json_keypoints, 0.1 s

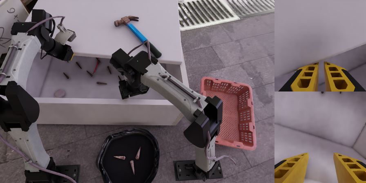R 309 -20 283, 9 4 -100, 28 -96 -1, 46. L 498 268 294, 33 -23 -92, -46 -89 5, 8. Camera 13 12 926, 43 -8 -90, -4 -100 7
{"right": {"points": [298.1, -24.2, 402.2, 299.5, 12.3, 283.2, 318.1, -51.5, 282.3]}, "left": {"points": [458.2, 295.0, 403.8, 491.1, 255.7, 294.5, 503.9, 280.4, 293.0]}}

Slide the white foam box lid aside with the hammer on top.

{"right": {"points": [292.5, -22.5, 402.4, 290.2, 15.0, 283.6, 310.0, -48.7, 281.8]}, "left": {"points": [458.5, 296.0, 401.7, 491.0, 256.4, 292.2, 504.0, 281.6, 290.7]}}
